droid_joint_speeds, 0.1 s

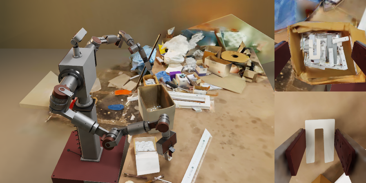R joints 157 -78 -100 -47 8 103 35, 676 -416 66, 16 -12 -98, -61 -79 0, 34. L joints -145 -28 166 -124 -44 80 -78, 506 509 168, 38 11 -92, 26 -97 0, 76. Camera 584 -1497 1311, -9 82 -56, 99 10 0

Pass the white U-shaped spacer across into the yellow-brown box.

[0.02, -0.04, 0.33, -0.58, -0.29, 0.61, -0.16, 1.00, 0.00, 0.00, 0.00, 0.00, 0.00, 0.00, 0.00, 0.10]
